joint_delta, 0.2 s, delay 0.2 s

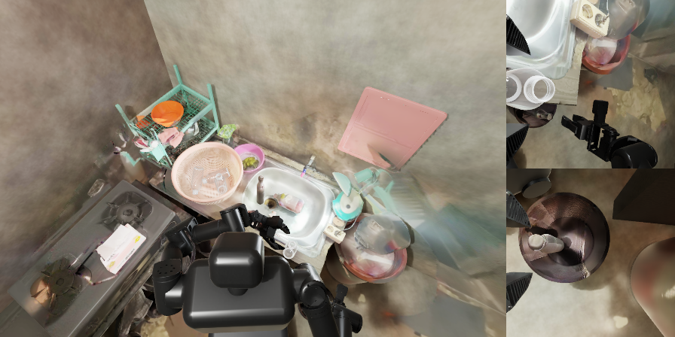R joints 51 -16 -22 -94 -37 38 2, -20 -460 443, 17 -8 -98, -45 -89 0, 47. L joints -48 14 -68 -121 16 60 -51, 236 -205 837, -29 -69 -66, -92 39 0, 71. Camera -119 -47 2046, 54 -1 -84, -3 -100 -1

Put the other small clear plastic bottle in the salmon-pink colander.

R500500500500500500500501 L481435438571475499511456
